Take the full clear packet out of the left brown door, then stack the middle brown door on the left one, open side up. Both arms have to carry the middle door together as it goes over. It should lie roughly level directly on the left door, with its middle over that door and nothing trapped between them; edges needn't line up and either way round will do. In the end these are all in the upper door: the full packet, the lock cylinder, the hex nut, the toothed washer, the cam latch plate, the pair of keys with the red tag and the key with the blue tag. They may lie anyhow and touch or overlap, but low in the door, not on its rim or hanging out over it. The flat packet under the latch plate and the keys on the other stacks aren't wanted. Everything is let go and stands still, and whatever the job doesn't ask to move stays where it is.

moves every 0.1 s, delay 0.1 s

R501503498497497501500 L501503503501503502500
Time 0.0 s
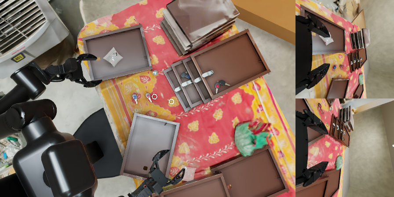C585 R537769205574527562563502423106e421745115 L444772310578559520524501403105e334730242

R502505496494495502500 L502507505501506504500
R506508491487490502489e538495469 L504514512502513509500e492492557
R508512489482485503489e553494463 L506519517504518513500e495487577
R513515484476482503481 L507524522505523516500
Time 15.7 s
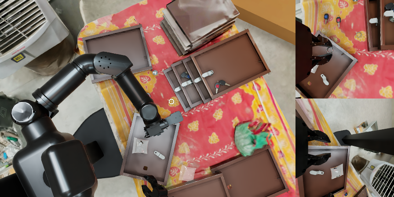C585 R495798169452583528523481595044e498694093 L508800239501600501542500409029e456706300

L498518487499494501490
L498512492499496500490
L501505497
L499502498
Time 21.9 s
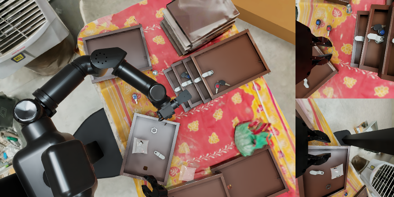C585 R495798169452583528523481595044e498694093 L518800258500600500556500417030e451715302

L455504454499518501490e500493503
L460507459500517500490e505489499
L472511474501516500490
L480515480500515500490
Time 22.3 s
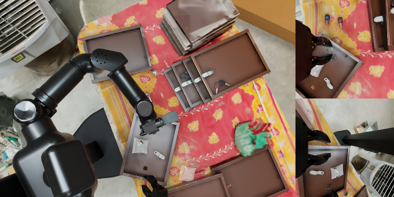C585 R495798169452583528523481595044e498694093 L502802240500600499534499406030e450714303

L490513491501510500490
L494510495501507500490e506496495
L499504499e505494498
L501500502
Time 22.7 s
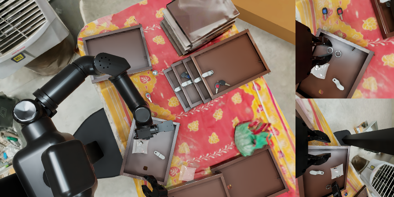C585 R495798169452583528523481595044e498694093 L497807236499600500521500402030e452715301

L502499501
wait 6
L500499500500500500515
L500498500500500500515
L500494502500501499513
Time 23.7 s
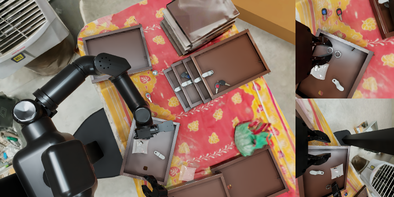C585 R495798169452583528523481595044e498694093 L498807236500600500520500402034e453714301

L500490505499502499506
L502483514500504498500
L504477520500506497500
L507477532499508495500e488472520
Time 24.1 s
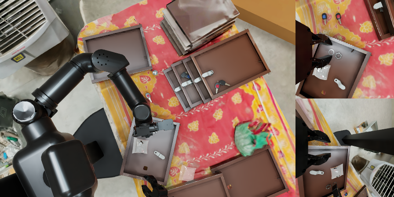C585 R495798169452583528523481595044e498694093 L498802240502600500516500401044e451710304

L508480543499509495500e484471523
L509489558501509495500
L510496563501509495500
L509499567501509495500
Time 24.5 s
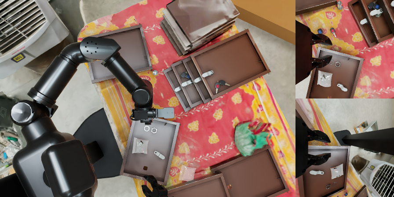C585 R495798169452583528523481595044e498694093 L501796257509600498501497400044e444701312

L509499566501509495500
L510499567500508495500
L510498566500508495500
L509499565500508495500
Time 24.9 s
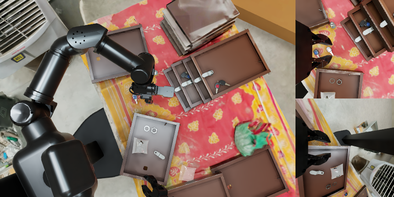C585 R495798169452583528523481595044e498694093 L504796284515599496486498401044e435697319

L509499562500508495500
L508501554500507496500
L506503546501507496500
L503504530501505498500
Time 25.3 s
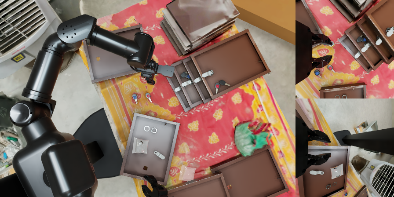C585 R495798169452583528523481595044e498694093 L508796307521597493474499404044e429695322

L500504519500503499500
L501502508
L499501504
hold
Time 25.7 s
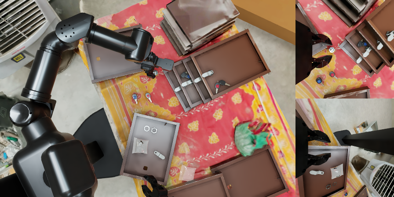C585 R495798169452583528523481595044e498694093 L509797314523597492469500405044e428695323

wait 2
L500504500
L500507500
L499514499
L499519499
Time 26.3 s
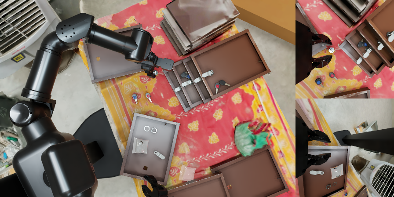C585 R495798169452583528523481595044e498694093 L509799314523597492470500405044e428696323

L499517499
L499512499
L500506499500500500460
L499503500500500500460
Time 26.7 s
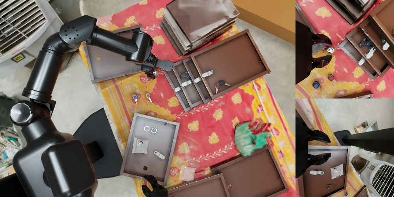C585 R495798169452583528523481595044e498694093 L509804314523597492470500405039e429698322

L499501500500500500465
L499501500500500500482
L500501500500500500482
L500501500500500500482
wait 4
L499496497
L498491493
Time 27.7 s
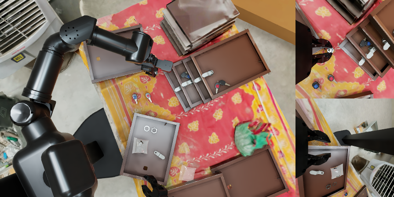C585 R495798169452583528523481595044e498694093 L509805314523597492470500405019e428698322

L495483482500502500490
L495476473500504499490
L491478457500505499490
L488483448500505500490
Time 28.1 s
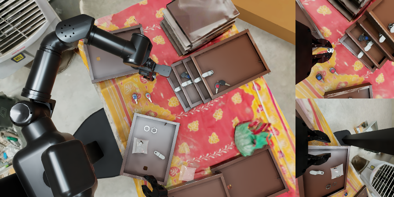C585 R495798169452583528523481595044e498694093 L506799306523597493467500406019e427696323

L485491437499506500490
L484495434499506499490
L481499429499506500490
L482499430499506500490
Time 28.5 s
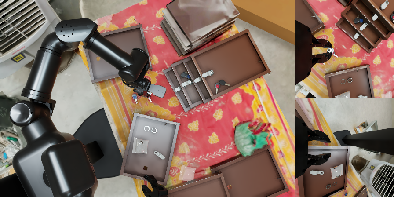C585 R495798169452583528523481595044e498694093 L500796281522597491461501408019e428697322

L482498430499506500490
L481499431499505500490
L482503438499506501490
L483508446499506501490
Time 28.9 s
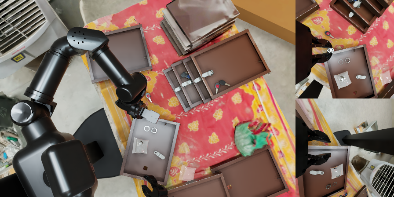C585 R495798169452583528523481595044e498694093 L493796254522597489455501411019e436701318

L489513464500505500490
L491518476500505501490
L497516491
L499512497
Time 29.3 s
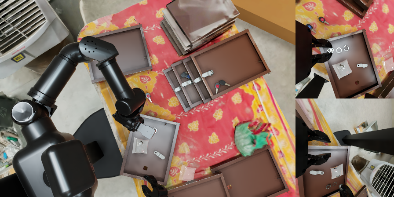C585 R495798169452583528523481595044e498694093 L489801241521597488449500414019e443706313

L500505500
hold
hold
hold
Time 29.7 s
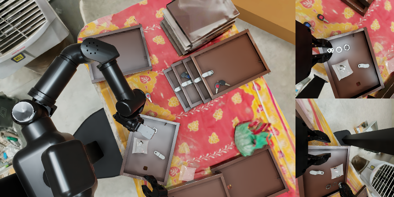C585 R495798169452583528523481595044e498694093 L489804241520597488449500414019e443707312

L501499499499501500518
L501498499499501500518
L501493501501502500515
L501488501501504500506
L502477503501508501500
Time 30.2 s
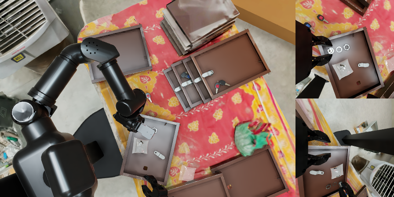C585 R495798169452583528523481595044e498694093 L488802241520597488447500415034e444705312

L502470506502512502500
L509471521503514502500
L513477535504515502500
L519487556504514501500
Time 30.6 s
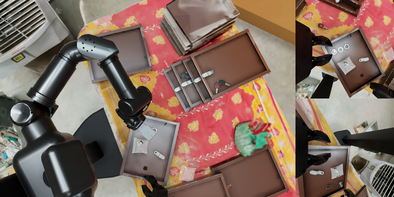C585 R495798169452583528523481595044e498694093 L489792246513598487432500427035e445697313

L520495565504514502500
L517505563504513503506
L514513555504514503506e492483505
L507524543504513504505
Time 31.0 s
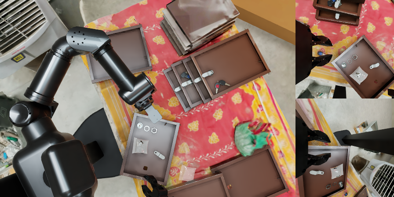C585 R495798169452583528523481595044e498694093 L498792269509599489418501443037e440691316

L504530534505512504500
L500526519503509503500
L499518512502505502500
L498509505
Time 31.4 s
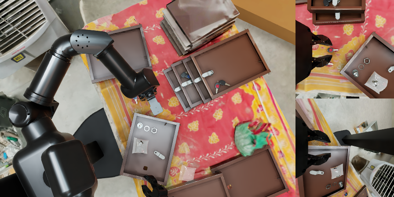C585 R495798169452583528523481595044e498694093 L500801280504600493410501456040e441690316

L498504501
hold
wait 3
L499502501
L499504501
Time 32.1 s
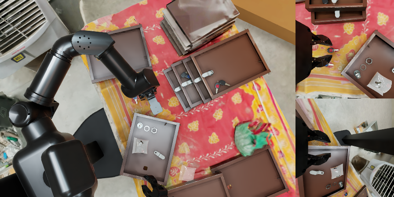C585 R495798169452583528523481595044e498694093 L500803281503600494410500457040e441691315

L499509501
L500512501
L499510501
L499507500
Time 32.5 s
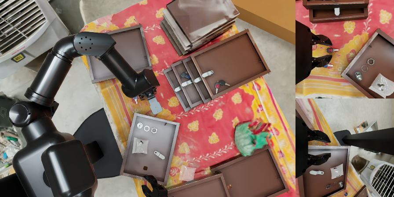C585 R495798169452583528523481595044e498694093 L499806281503600494410500457040e442692315

L500503500500500500460
L501501500500500500460
L501500500500500500469
L500500500500501500476
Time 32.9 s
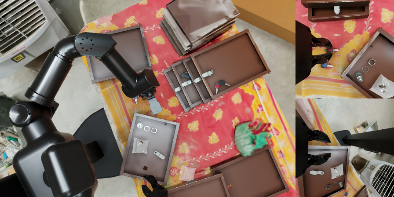C585 R495798169452583528523481595044e498694093 L499807282503600494410500457024e442693315

L500500500500501500476
L500500500500500500476
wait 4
L501496497
L502491495499500499490
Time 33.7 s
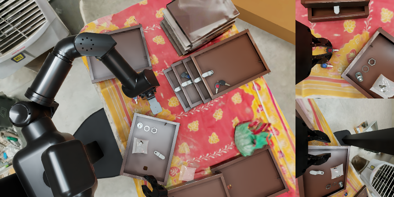C585 R495798169452583528523481595044e498694093 L499807281503600494410500457024e442693315

L508483485497501498490
L511477479496501498490
L517478466495501498490
L521482456494501497490
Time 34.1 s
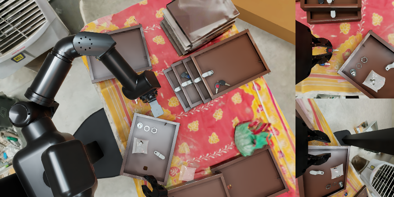C585 R495798169452583528523481595044e498694093 L502801275504599490409499458024e443691314

L526490446494501497490
L527496442494501497490
L527499438494501497490
L527500439494501497490
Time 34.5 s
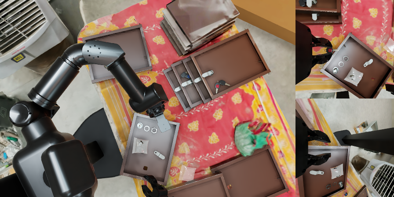C585 R495798169452583528523481595044e498694093 L512798253508598482409500459024e452694306

L524504446494501498490
L520508454494501498490
L513513471495500498490e506524487
L508517482495500498490e500524494
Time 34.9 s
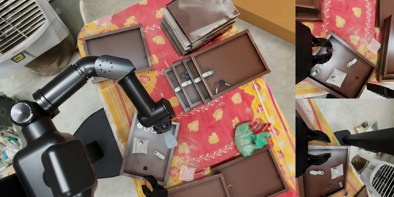C585 R495798169452583528523481595044e498694093 L521800233511596474408500461024e460700296

L502515492496500499490
L500511498
L500506501
L500503502
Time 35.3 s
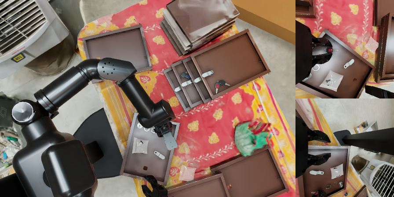C585 R495798169452583528523481595044e498694093 L522805230513595470408500461024e460706295

hold
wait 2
L501500501500500500516
L500499500500500500516
L500494500500500500514
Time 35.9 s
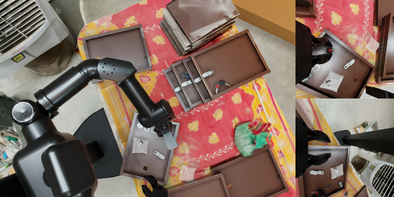C585 R495798169452583528523481595044e498694093 L522805230513595470408500461029e460706295

L500490500501500500507
L496484507502500501500
L490482513504501501500
L479484527505501502500e487490520
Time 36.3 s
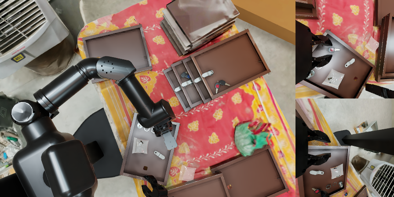C585 R495798169452583528523481595044e498694093 L520802232511595473408500461039e459704297

L470488536505501502500e479491528
L463494545505500502500
L460497548506501502500
L458500551506501502500
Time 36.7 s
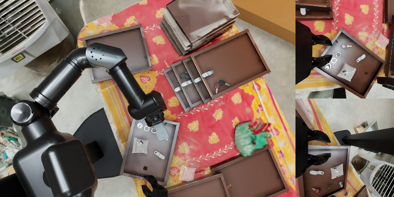C585 R495798169452583528523481595044e498694093 L508798248508598479408500462039e451699307

L458499551506501502500
L458502549505501503500
L460504547505501503500
L467508539505500502500
